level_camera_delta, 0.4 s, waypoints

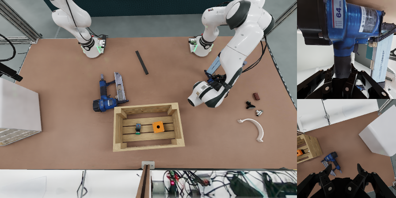R -595 432 258, -4 100 -6, -97 -2 26, 90. L 573 763 436, 84 0 54, -54 5 84, 55. Camera 937, -2 94 34, 100 2 0

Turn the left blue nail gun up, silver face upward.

L502503486498501494460
